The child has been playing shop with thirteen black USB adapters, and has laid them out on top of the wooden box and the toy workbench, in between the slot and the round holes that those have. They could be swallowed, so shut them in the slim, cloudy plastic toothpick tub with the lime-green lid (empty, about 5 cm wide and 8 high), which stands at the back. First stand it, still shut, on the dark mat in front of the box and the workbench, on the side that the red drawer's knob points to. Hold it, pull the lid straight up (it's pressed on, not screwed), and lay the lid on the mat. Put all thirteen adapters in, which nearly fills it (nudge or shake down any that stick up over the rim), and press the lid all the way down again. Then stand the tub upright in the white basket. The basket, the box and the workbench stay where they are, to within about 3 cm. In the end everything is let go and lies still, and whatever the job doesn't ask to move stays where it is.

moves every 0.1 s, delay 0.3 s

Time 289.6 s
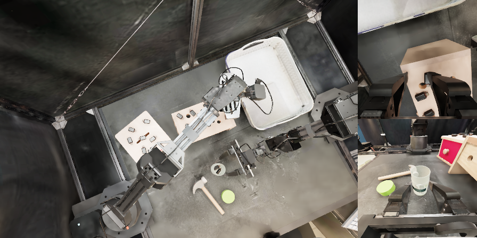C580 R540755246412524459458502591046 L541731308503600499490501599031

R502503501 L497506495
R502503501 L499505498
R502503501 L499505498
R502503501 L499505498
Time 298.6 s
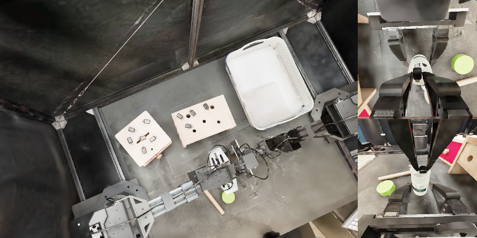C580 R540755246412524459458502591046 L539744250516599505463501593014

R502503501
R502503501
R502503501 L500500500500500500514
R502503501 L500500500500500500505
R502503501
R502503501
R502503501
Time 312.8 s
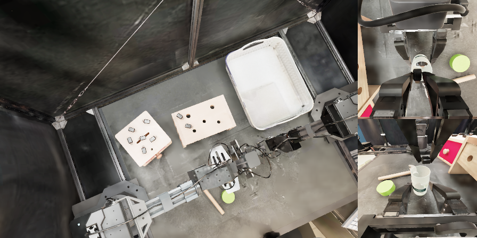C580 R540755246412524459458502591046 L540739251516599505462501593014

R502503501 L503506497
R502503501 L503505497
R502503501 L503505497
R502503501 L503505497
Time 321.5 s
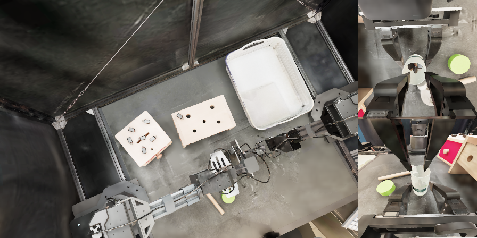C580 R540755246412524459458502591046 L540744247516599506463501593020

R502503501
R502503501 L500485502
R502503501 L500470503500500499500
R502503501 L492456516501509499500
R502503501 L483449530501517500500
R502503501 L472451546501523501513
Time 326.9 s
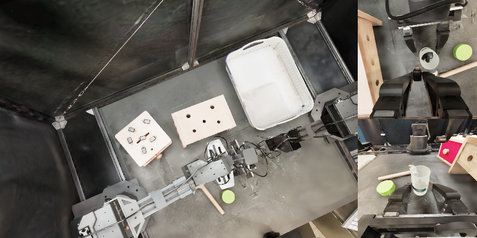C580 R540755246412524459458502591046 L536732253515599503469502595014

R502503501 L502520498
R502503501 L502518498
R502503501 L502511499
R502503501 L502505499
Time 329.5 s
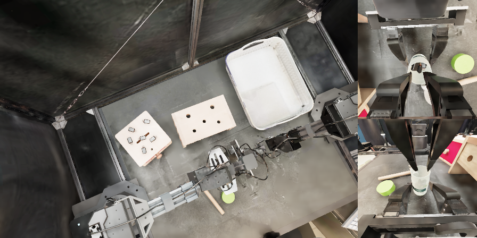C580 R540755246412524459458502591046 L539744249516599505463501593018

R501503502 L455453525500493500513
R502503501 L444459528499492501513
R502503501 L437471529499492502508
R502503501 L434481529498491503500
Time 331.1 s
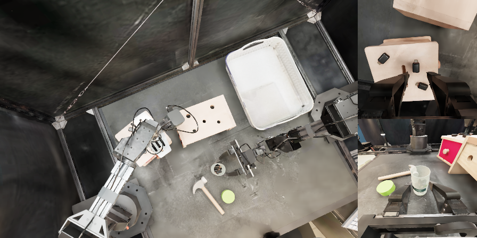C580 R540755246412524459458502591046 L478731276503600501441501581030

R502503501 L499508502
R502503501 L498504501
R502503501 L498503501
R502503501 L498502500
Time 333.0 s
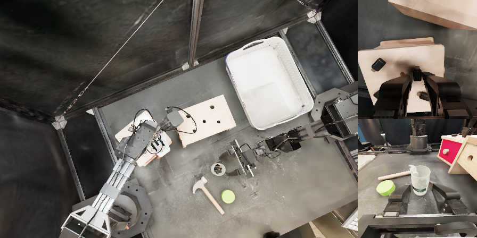C580 R540755246412524459458502591046 L478736276504600501441501581014

R502503501 L500471500
R502503501 L513461496501502499490
R502503501 L527457492503503498490
R502503501 L549471481504505496490
R502503501 L564483474504507495490
R502503501 L571490470504509495490
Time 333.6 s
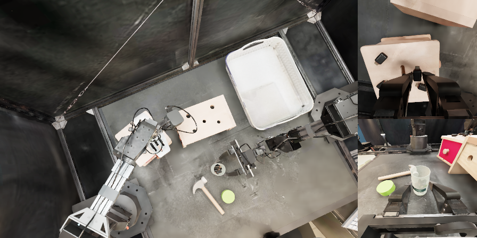C580 R540755246412524459458502591046 L479730275503600499441503581014

R502503501 L572493470504509494490
R502503501 L572497470504509494490
R502503501 L571499471503508494490
R502503501 L566504473503508495490
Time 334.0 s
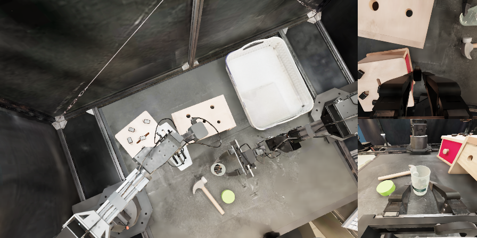C580 R540755246412524459458502591046 L499725265506600501448502585014

R502503501 L561508475503507495490
R502503501 L556514478503506495490
R502503501 L553517479503506495490
R502503501 L542517484503505495490
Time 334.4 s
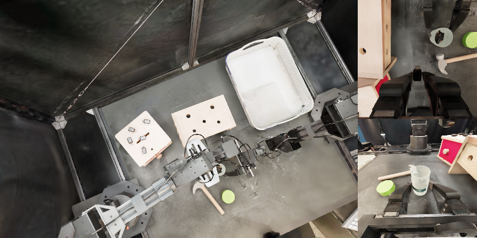C580 R540755246412524459458502591046 L522728255510599503456502590014

R502503501 L532516489502504496490
R502503501 L518516495502501497490
R502503501 L511515499502500497490
R502503501 L506514499
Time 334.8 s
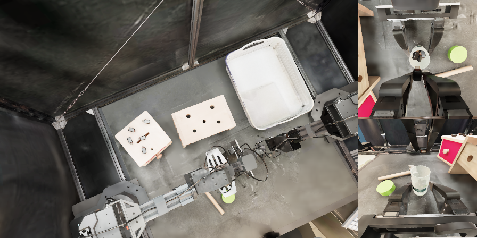C580 R540755246412524459458502591046 L536736248513599504463502593014

R502503501 L504514497
R502503501 L503507497
R502503501 L502502497
R502503501 L502498497
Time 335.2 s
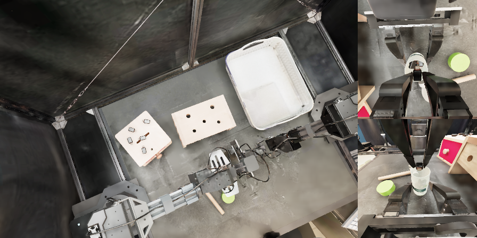C580 R540755246412524459458502591046 L539743248515599505463501593014

R502503501 L502497497
R502503501 L502497497
R502503501 L502497497
R502503501 L502497497
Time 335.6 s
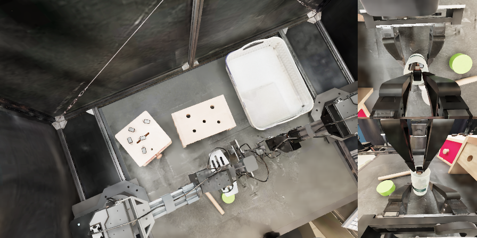C580 R540755246412524459458502591046 L540745248516599505463501593014

R502503501 L502497498
R502503501 L502497498
R502503501 L501498498
R502503501 L501498498
R502503501 L501498498
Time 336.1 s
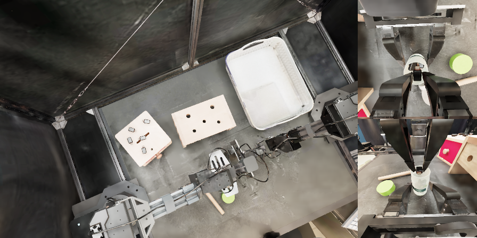C580 R540755246412524459458502591046 L540745248516599506463500593014

R502503501 L501498499
R502503501
R502503501
R502503501
R502503501 L499500503
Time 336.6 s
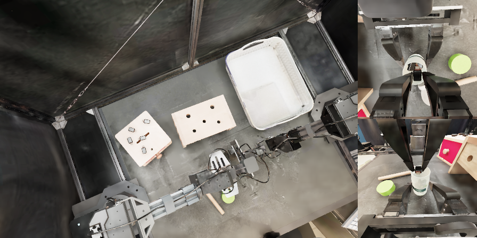C580 R540755246412524459458502591046 L540744247516599506463501593014

R502503501 L499500503
R502503501 L499500503500500500514
R502503501 L499500503500500500505
R502503501 L499500503
R502503501 L500500502
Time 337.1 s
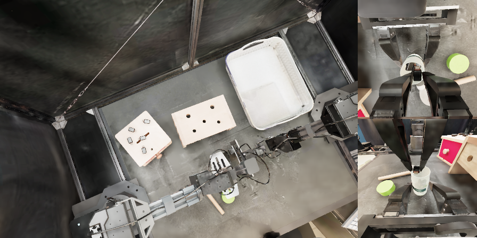C580 R540755246412524459458502591046 L540744246516599505464501593014

R502503501
R502503501
R502503501
R502503501 L499484501
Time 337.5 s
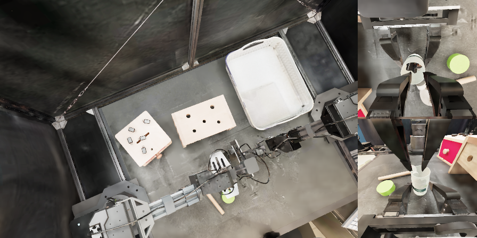C580 R540755246412524459458502591046 L540744247516599505463501593018

R502503501 L498468502
R502503501 L482461508499488499500
R502503501 L465464511498476500500
R502503501 L450471515497468501513
R502503501 L441479516497466502513
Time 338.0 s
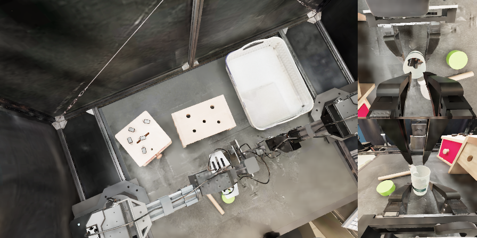C580 R540755246412524459458502591046 L538739247515599505462501592018

R502503501 L439488516497466502508
R502503501 L439494516496465502500
R502503501 L438499515496465502500
R502503501 L437502515496465503500
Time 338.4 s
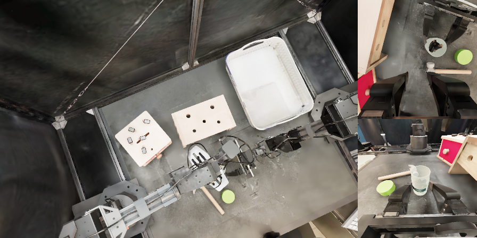C580 R540755246412524459458502591046 L521728252512599507430504572030

R502503501 L437504515496465503500
R502503501 L437505514495465503500
R502503501 L438505515495465502500
R502503501 L438506515495465502500
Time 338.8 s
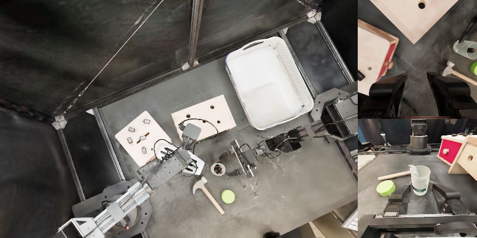C580 R540755246412524459458502591046 L498727258507599508407504535031

R502503501 L448511512495471502500
R502503501 L458517508496476502500
R502503501 L478522504497487502500
R502503501 L491525501498494501500
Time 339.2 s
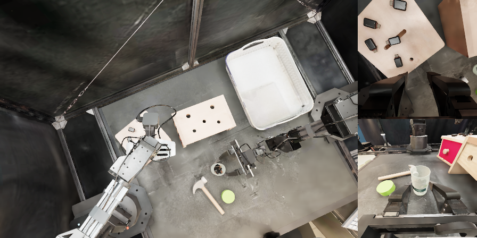C580 R540755246412524459458502591046 L476727263503600506400503494031

R501503502 L500522500
R502503501 L501519500
R502503501 L501513500
R502503501 L500509499
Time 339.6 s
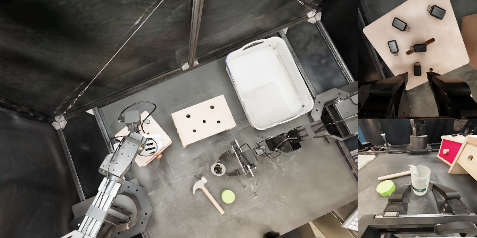C580 R540755246412524459458502591046 L468732265502600505402503478031

R502503501 L500507499
R502503501 L500507499
R502503501 L500507499
R501503502 L500507499
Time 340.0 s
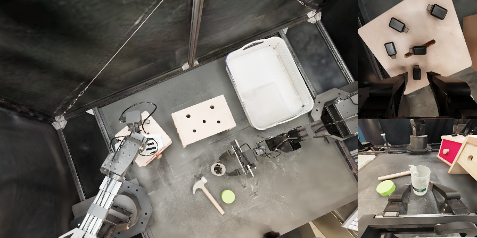C580 R540755246412524459458502591046 L468735265502600505402503478031

R502503501 L500505499
R502503501 L500503499
R502503501
R502503501
R502503501
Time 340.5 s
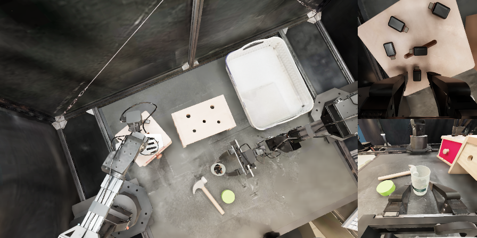C580 R540755246412524459458502591046 L468736265501600503403502477031

R502503501
R502503501
R502503501 L500500500500501500469
R502503501 L500500500500501500469
R502503501 L500500500500500500483
R502503501 L500499500501500500488
R502503501 L500500500500500500488
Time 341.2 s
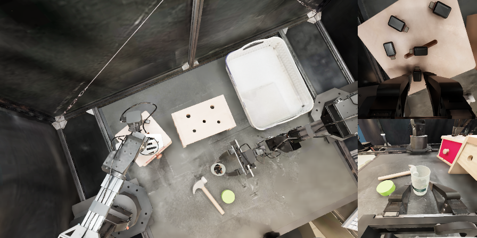C580 R540755246412524459458502591046 L468736265501600503403502477014

R502503501 L500500500500500500488
R502503501 L503485499
R502503501 L505470498
R502503501 L524470496503513499490
R502503501 L542477494505526498490
R502503501 L558486490506534497490
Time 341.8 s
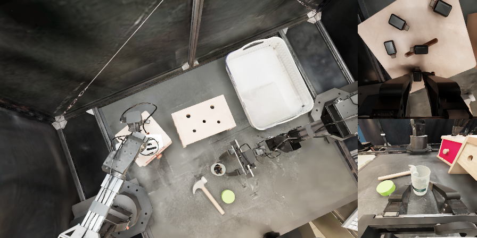C580 R540755246412524459458502591046 L469735264500600502403501477014

R502503501 L562492489505536497490
R502503501 L564495489505536497490
R502503501 L565496490505535497490
R502503501 L565496490505535497490
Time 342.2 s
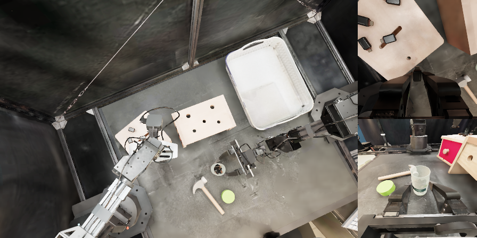C580 R540755246412524459458502591046 L483729261503600504400502507014

R502503501 L565497489505535497490
R502503501 L564499489505535497490
R502503501 L564500489505534497490
R502503501 L563504489505534496490
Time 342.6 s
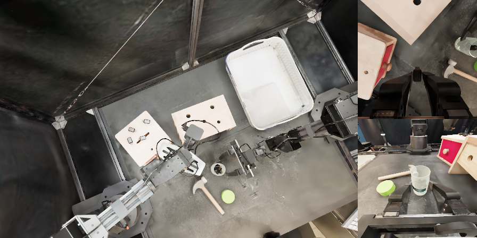C580 R540755246412524459458502591046 L505730256507600506413503550014

R502503501 L562507489504533496490
R502503501 L552510491503527496490
R502503501 L542512493503521496490
R502503501 L526513497502511497490
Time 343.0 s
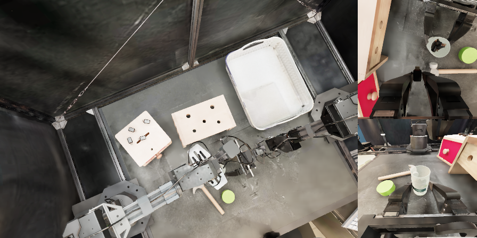C580 R540755246412524459458502591046 L526733252511599506443502582014

R502503501 L515515500501504497490
R502503501 L509512501501501497490
R502503501 L505512501
R502503501 L502507500
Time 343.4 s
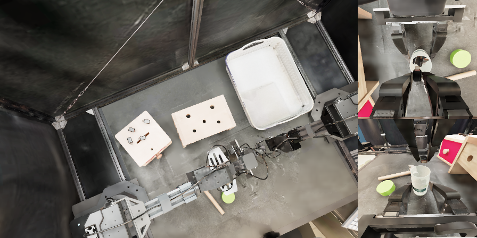C580 R540755246412524459458502591046 L538740249514599504462501593014

R502503501 L501501500
R502503501 L502497500
R502503501 L502497500
R502503501 L502497500
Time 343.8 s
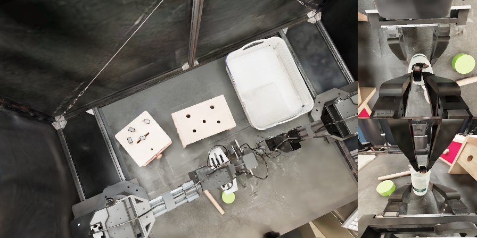C580 R540755246412524459458502591046 L539745250515599505463501593014

R502503501 L502496500
R502503501 L501496500
R502503501 L501496500
R502503501 L501497500
R501503502 L501497500
R502503501 L501497500
R502503501 L501497500
R502503501 L501497500
R502503501 L500498500
R502503501
R502503501
R502503501
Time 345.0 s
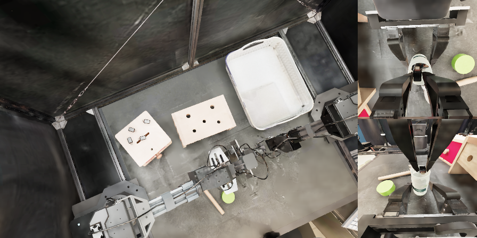C580 R540755246412524459458502591046 L539744250516599505463501593014

R502503501
R502503501 L500500500500500500514
R502503501 L500500500500500500505
R502503501
R502503501
R502503501
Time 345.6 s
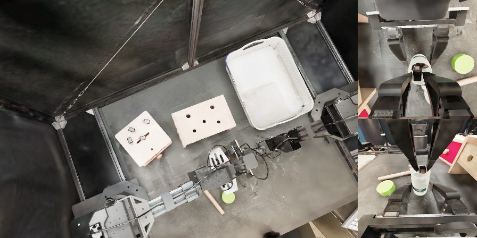C580 R540755246412524459458502591046 L539744250516599505463501593018

R502503501
R502503501
R502503501 L500486501
R502503501 L500471502
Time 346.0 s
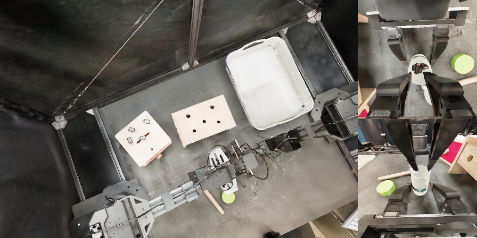C580 R540755246412524459458502591046 L539744250516599505463501593018

R502503501 L487458511501504500500
R502503501 L474454521501507500500
R502503501 L458458532500508502513
R502503501 L449464538500509503513
R502503501 L443476540500510504508
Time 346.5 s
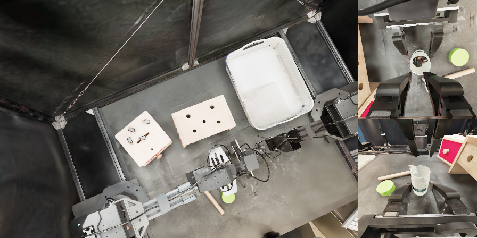C580 R540755246412524459458502591046 L536735250515599504468501595018

R502503501 L439486539499511504500
R502503501 L437496539499510504500
R502503501 L436501538498510505500
R502503501 L437503538499509505500
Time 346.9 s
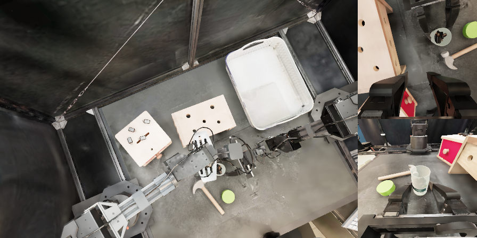C580 R540755246412524459458502591046 L519723262512599502484500599031

R502503501 L437504538498510505500
R502503501 L437503538499510504500
R502503501 L436502540499510504500
R502503501 L446506536500508504500
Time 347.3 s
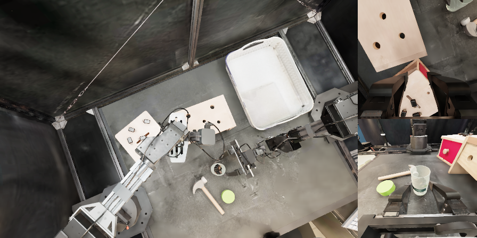C580 R540755246412524459458502591046 L498722276508600500500500600031

R502503501 L455512531499507504500
R502503501 L473524519498503502500
R502503501 L486533509
R502503501 L494535503497499501500
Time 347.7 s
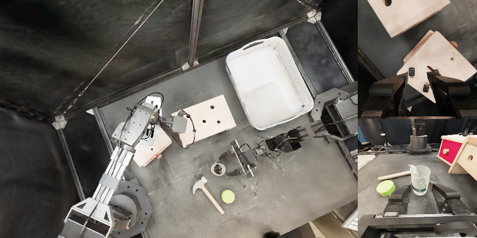C580 R540755246412524459458502591046 L478723288504600500515500599031

R502503501 L497533499497499501500
R502503501 L498524500
R502503501 L499519500
R502503501 L498514500
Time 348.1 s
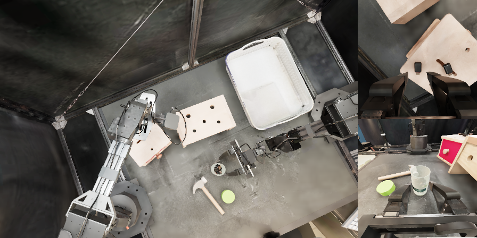C580 R540755246412524459458502591046 L474730292503600500518499598031

R502503501 L498511499
R502503501 L498509498
R502503501 L498508498
R501503502 L498508498
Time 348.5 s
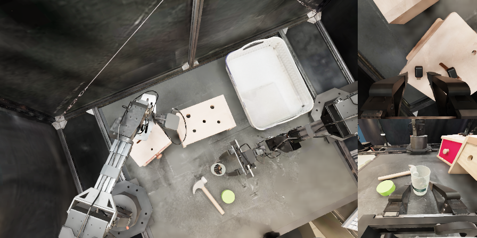C580 R540755246412524459458502591046 L474734292503600501518499598031

R502503501 L498508498
R502503501 L498506499
R502503501 L498504499
R502503501 L499502499
R502503501
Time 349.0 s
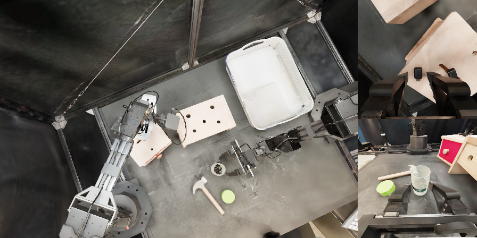C580 R540755246412524459458502591046 L474735292502600499518501598031

R502503501
R502503501
R502503501 L500501500
R502503501
R502503501 L500501500500501499469
R502503501 L500500500500501499469
R502503501 L500500501500501500483
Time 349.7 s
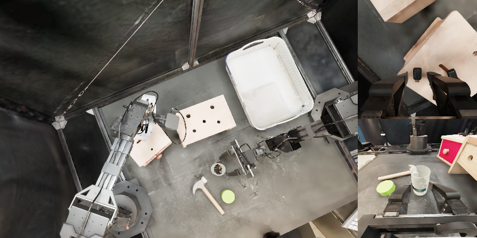C580 R540755246412524459458502591046 L473736292502600498517502599031

R502503501 L500500501501501500488
R502503501 L501499501501501500488
R502503501 L500500500500501500488
R502503501 L500485500
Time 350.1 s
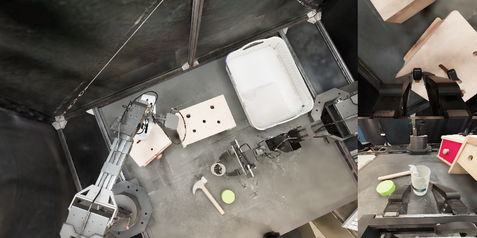C580 R540755246412524459458502591046 L473737292503600498516502599014

R502503501 L500470499
R502503501 L511460494501497499490
R502503501 L523457489503495498490
R502503501 L544470477503492497490
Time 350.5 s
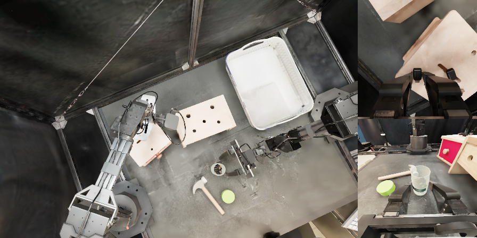C580 R540755246412524459458502591046 L473735291502600496517503598014

R502503501 L559483468503490496490
R502503501 L567491462502489494490
R502503501 L566495458502489494490
R502503501 L564497458501488495490
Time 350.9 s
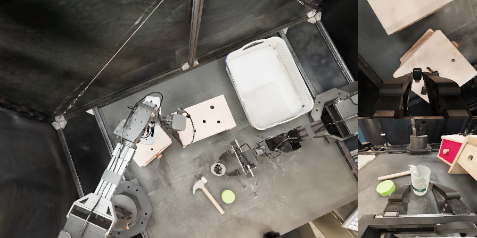C580 R540755246412524459458502591046 L481725286503600497508503600014

R502503501 L564497458501488495490
R502503501 L564499458501488495490
R502503501 L565502459501488495490
R502503501 L562507464501489495490
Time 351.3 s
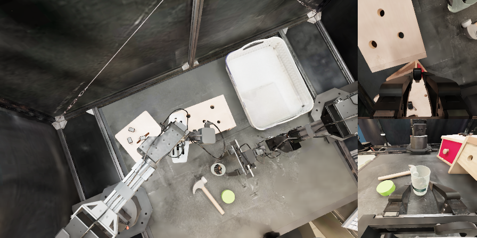C580 R540755246412524459458502591046 L504724272508600500491501600014

R502503501 L557510468502490495490
R502503501 L552515472502491495490
R502503501 L549519474502491495490
R502503501 L539519480501493496490
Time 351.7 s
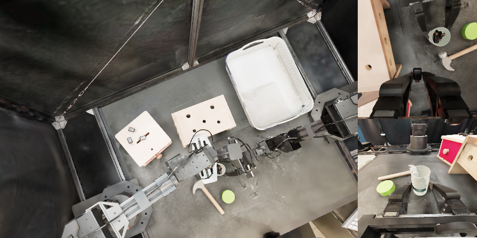C580 R540755246412524459458502591046 L524727257511599501475502597014

R502503501 L530519486501496496490
R502503501 L519517495502498497490
R502503501 L511518498502499498490
R502503501 L504517499
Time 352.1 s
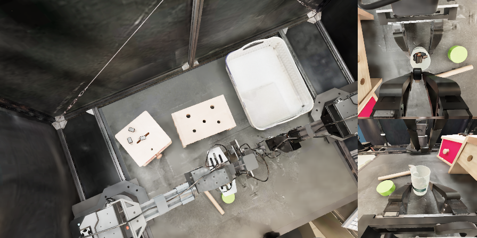C580 R540755246412524459458502591046 L538737248514599503464502593014

R502503501 L502516499
R502503501 L502510498
R502503501 L502504499
R502503501 L502501499
